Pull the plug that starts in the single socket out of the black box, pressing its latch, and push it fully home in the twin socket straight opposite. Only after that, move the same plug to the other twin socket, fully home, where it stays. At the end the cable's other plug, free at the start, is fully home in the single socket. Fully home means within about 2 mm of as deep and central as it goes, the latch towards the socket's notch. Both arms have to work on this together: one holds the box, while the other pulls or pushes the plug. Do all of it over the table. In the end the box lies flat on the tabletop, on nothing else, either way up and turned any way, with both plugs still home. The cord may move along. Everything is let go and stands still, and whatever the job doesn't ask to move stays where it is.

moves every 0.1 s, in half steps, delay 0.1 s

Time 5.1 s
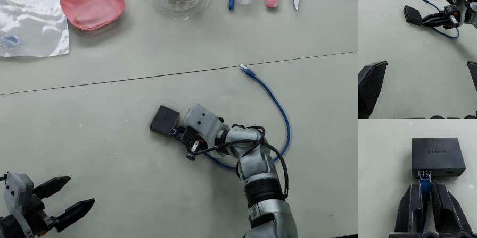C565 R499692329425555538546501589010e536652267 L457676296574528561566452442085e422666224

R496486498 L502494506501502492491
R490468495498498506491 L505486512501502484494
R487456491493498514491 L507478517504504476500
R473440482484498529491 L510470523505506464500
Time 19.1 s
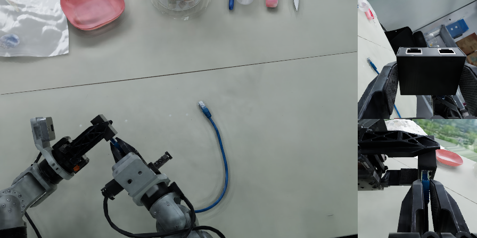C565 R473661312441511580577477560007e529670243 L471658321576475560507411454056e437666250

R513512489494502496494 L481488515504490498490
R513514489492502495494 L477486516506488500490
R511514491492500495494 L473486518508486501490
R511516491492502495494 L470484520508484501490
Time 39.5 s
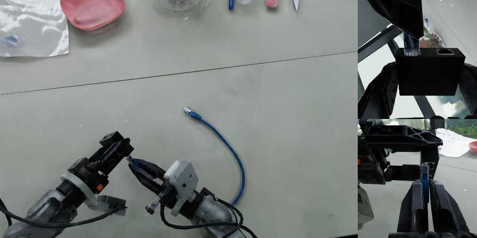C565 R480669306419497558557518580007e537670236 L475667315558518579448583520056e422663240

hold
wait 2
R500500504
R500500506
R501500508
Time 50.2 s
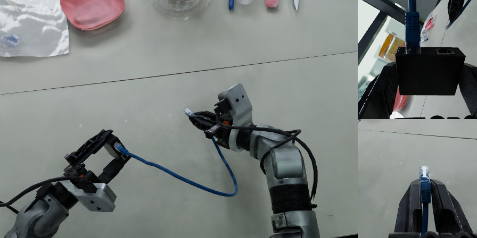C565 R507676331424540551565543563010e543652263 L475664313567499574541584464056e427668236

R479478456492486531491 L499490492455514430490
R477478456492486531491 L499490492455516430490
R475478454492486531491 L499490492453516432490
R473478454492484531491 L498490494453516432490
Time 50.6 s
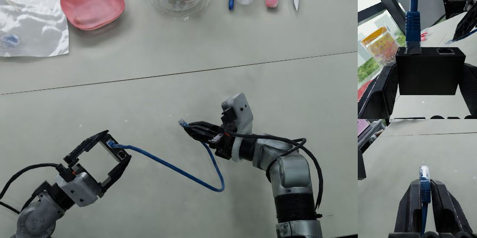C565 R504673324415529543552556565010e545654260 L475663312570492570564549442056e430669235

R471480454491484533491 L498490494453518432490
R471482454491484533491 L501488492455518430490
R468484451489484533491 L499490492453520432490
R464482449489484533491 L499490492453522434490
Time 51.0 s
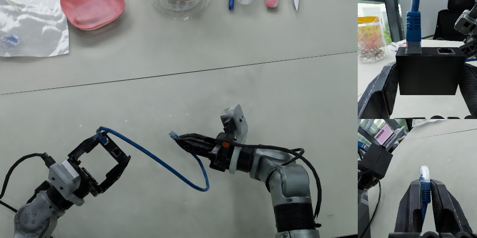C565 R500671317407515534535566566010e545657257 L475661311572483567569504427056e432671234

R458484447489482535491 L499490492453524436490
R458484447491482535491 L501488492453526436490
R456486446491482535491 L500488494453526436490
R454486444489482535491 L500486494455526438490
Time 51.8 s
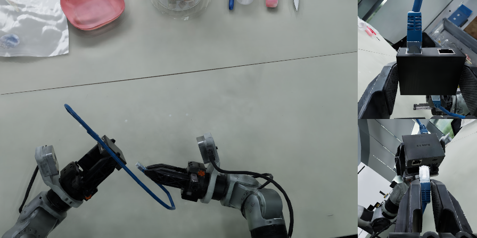C565 R485666300403482517496579561010e539664250 L474659309573469561525429434056e434671236

R477488480495492514491 L500490498489508481490
R485490489497496508491 L498492500495504488490
R490494493498496506491 L500492500500502494490
R492494493498496504491 L500494502
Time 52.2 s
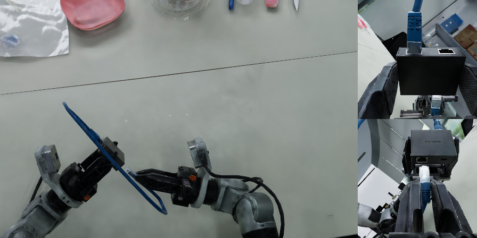C565 R482665298404476515489579560010e537666250 L474658309573466559514423438056e434671236

R494498494496496504491 L500492500
R495500492496498504491 L500494500
R494500494496498504491 L500492500
R496498494496498504491 L500492500
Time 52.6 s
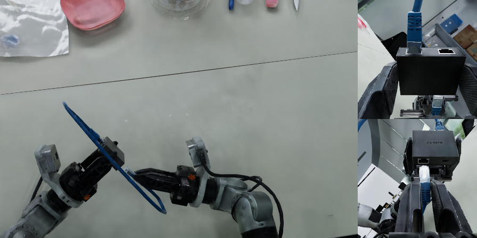C565 R482664298404476514489579560010e537666250 L474658309573466559514422439056e434671237

R497498492498498504491 L500494500
R497498492498498506491 L500492500
R496498494 L500492500
R496500494 L500494500
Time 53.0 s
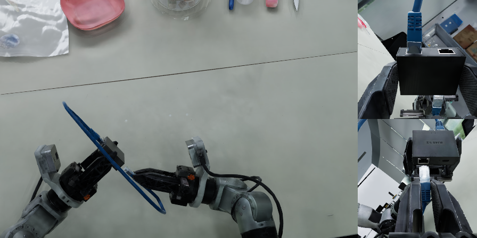C565 R481664298404476514489579560010e537666250 L474658309573466559514422439056e434671237

R498500494 L500492500
R497500492 L500494500
R497500492 L500492500
R497500492 L500494500
R497500492 L500492500
R497500492 L500492500
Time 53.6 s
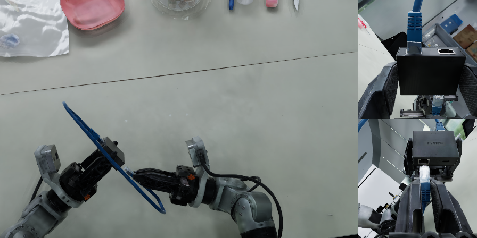C565 R481664298404475514489579560010e537666250 L474658309573466559514422439056e434671237

R496498494 L500492500
R498498496 L500492500
L500494500
L500494500
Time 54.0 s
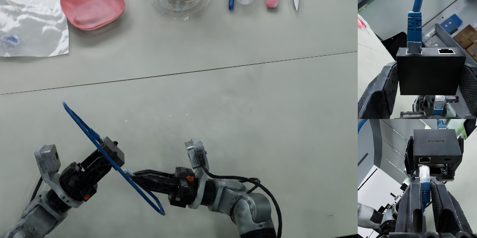C565 R481664298404475514487580559010e536666249 L474658309573466559514422439056e434671237

L500494500
L500496500
L500496500
L500496500
L500496500
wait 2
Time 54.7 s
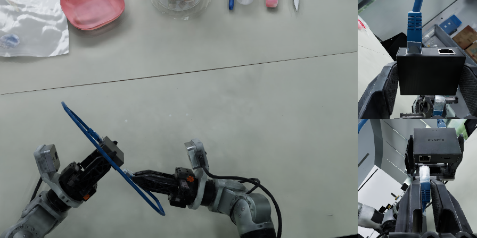C565 R481664297404474514487580559010e536666249 L474658309573465559513422438056e434671237

hold
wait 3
R502498502498498504492
R502494502497498510492
R500494506497498508492
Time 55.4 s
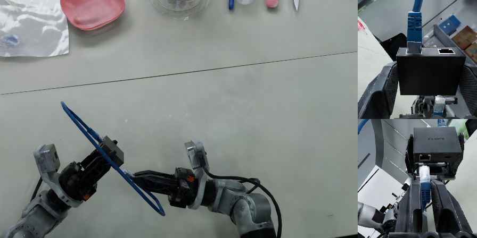C565 R481664297405473513485580559010e536666250 L474657309573465559513423438056e434671237

R495494508
R493494510
R493494510
R493494510
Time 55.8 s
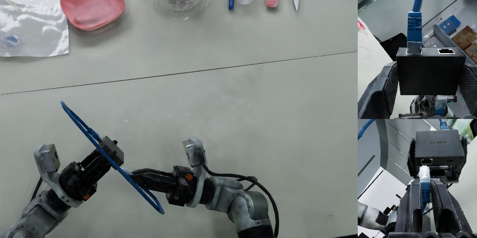C565 R480663298405470512482580558010e535666251 L474657309573465559513423438056e434671237

R493494510
R495496508
R498498506
R500500506
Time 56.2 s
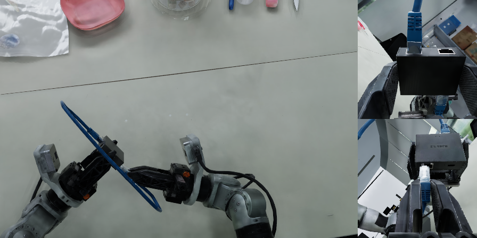C565 R479662299405470512482580558010e535666252 L474657309573465559513423438056e434671237

R500500506
R500498506
R500498504
R500498504
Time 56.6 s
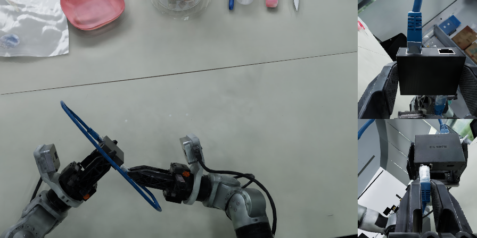C565 R479662299405470512482580558010e535666252 L474657309573465559513423438056e434671237

R500498504
R500498504
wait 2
R500498504
hold
R502500504
R502500506
R500500506
R500500506
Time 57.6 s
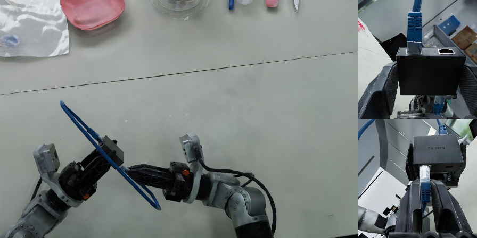C565 R479662299405470513483580557010e535665252 L474657309572464559513423438056e434671237

R500500506
R498498506
R498498506
R496496506
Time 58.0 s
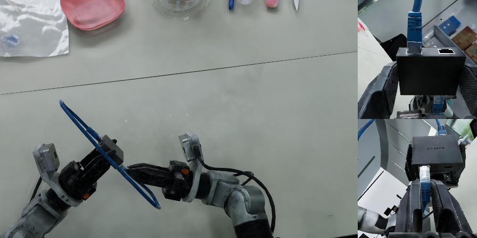C565 R479662300405470512482580557010e534665253 L474657309572464559513423438056e434671237

R495492508 L504506496
R493490508504502502492 L509510493496502502490
R493486510506502504492 L513512491496504502490
R493480512508502507492 L519516487494508504490
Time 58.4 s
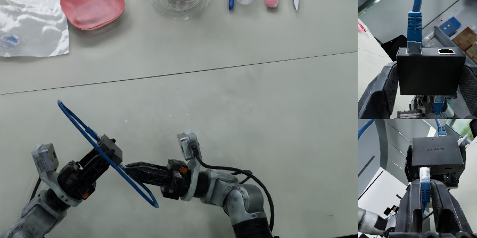C565 R478662300405470512482580557010e534665253 L473657310571464560514423438056e434671237

R493476512512502507492 L521520486494510504490
R491472513514502507492 L526524480492512503490
R491468513513502509492 L528528478490514503490
R491466513513502509492 L530530476488516505490
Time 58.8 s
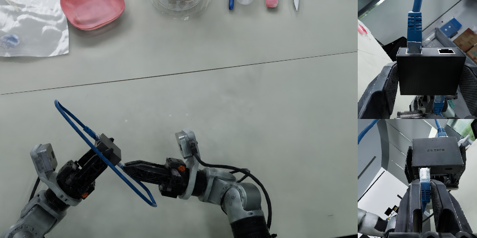C565 R477661301406469512481580557010e533665254 L473657310571464561515423437056e434671237

R493468512513502509492 L532532474488516505490
R495468512514502507492 L534534475488516505490
R495470510514502507492 L532532474488516505490
R495470510514502507492 L532532474488516505490
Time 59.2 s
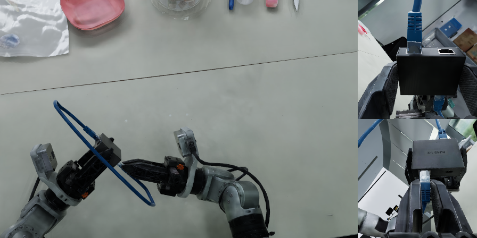C565 R477661301406468511480580557010e532665255 L473657310571464561515424437056e434671236

R495470510514502507492 L530532474488516505490
R495472510512502507492 L528532476488514505490
R495472510512504507492 L528532476488514503490
R495472510512504507492 L528532476488514503490
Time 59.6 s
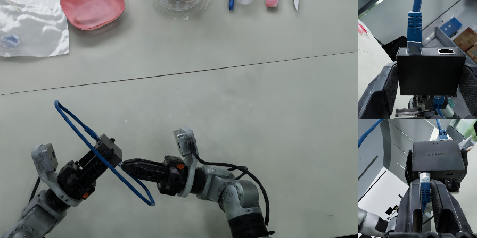C565 R477660301406468511479579558010e532664255 L473657310571464561515423437056e434671236

R495472510512504507492 L528532476488514503490
R497472510512504507492 L528532476488514503490
R502484504506504500492 L521522484492510501490
R508496499500506496492 L513510491496506500490
R506498498500504496492 L506506494498504500490
R504500500 L500500500500502500490
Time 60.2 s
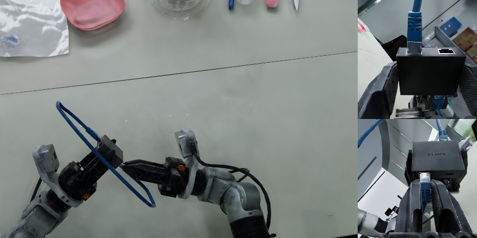C565 R477661301406469512481580557010e533665254 L474657309572464560514423438056e434671236

L500500500500500500523
L502502500500500500523
L500502502500498500516
hold
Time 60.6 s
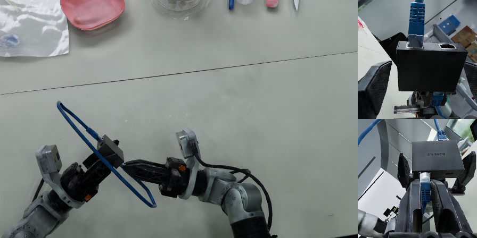C565 R477661301406469513482580558010e533665254 L475657308573465559512422438075e434671236

hold
hold
hold
R500502500498500498492 L490504497
L485506491
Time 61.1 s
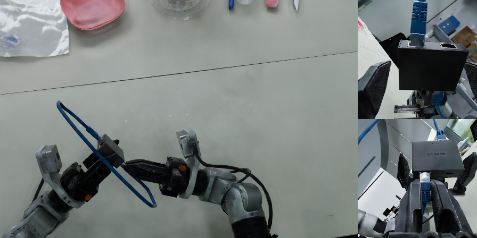C565 R478660301406469513482579558010e533665254 L475658309573464559512422438077e434671236

R502504502503502492492 L467510479
R506504504507502488491 L454508468
R511510513518504473491 L437504457
R515516519525506462492 L428498450
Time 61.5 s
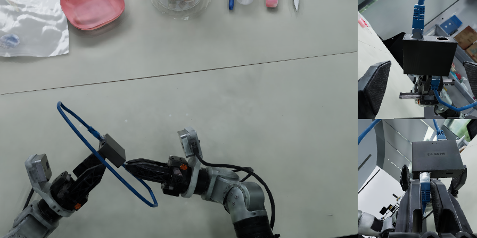C565 R478661302404474513487579560010e535664254 L469661305573466560513422439077e431670232

R518524525534506448492 L422494446
R520528528536508443492 L420490446
R522536532541508439492 L424488448
R524542532541508439492 L427488452
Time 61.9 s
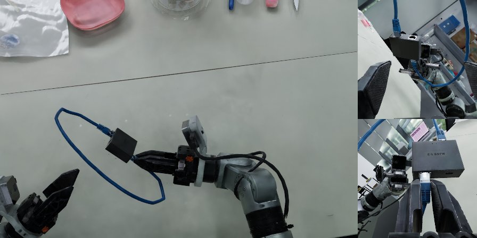C565 R482665306401501514511566574010e539660257 L456661295573466560513422439077e424667224

R525554534543508439491 L435488459
R527560536543510439492 L439490463
R525562536541510441492 L442492468
R525560536541510441492 L444494470
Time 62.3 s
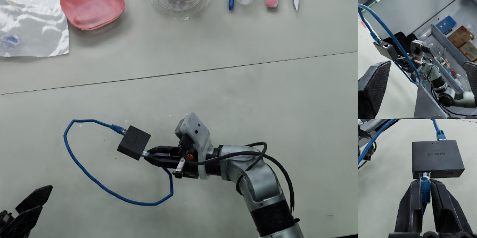C565 R486674311406529520532543585010e542658258 L447660288573465559512422438077e420664219

R522554530534508452492 L454494476
R520546526529506462492 L461496481
R513534519518504479492 L475496488
R511528513509504489492 L483498493
